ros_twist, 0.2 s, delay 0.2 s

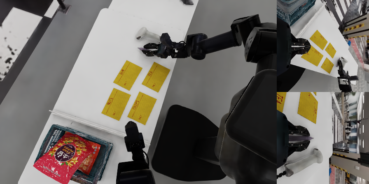R 425 -432 29, 86 -4 -50, -4 -100 0, 21. L 350 49 126, 36 -56 -75, -84 -54 0, 0. Camera 287 123 1044, 9 -26 -96, -95 -32 0

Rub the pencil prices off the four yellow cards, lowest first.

right_twist: {linear: {x: 0.001, y: 0.002, z: -0.027}, angular: {x: 0.00, y: 0.00, z: 0.01}}
right_gripper: {position: 0.000}
left_twist: {linear: {x: 0.002, y: 0.010, z: 0.002}, angular: {x: 0.00, y: 0.00, z: 0.00}}
left_gripper: {position: 0.000}
